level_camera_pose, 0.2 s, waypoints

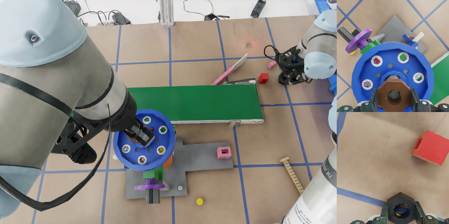R 448 791 492, 0 100 0, -35 0 94, 38. L -89 441 151, 12 99 2, -74 7 67, 46. Camera 807, -4 91 41, 100 5 0
R612698373500600500465500594038 L478610288512599502426507567046

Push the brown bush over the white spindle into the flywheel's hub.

R612698373500600500465500594000 L478611288512599502426508567006
